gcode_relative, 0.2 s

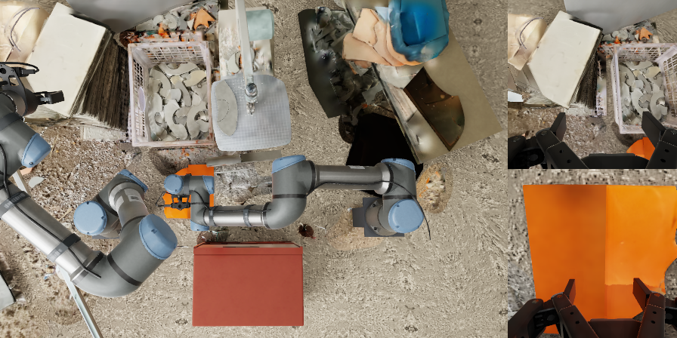R 132 294 70, 0 0 -100, -2 100 0, 72. L 371 613 709, 48 1 -88, 4 -100 1, 88. Camera -10 3 1736, 14 -2 -99, -1 -100 2

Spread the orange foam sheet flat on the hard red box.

T1 G91 G1 X-0.5 Y-0.1 Z-6.0 A0.0 B0.0 C0.0 S61.4
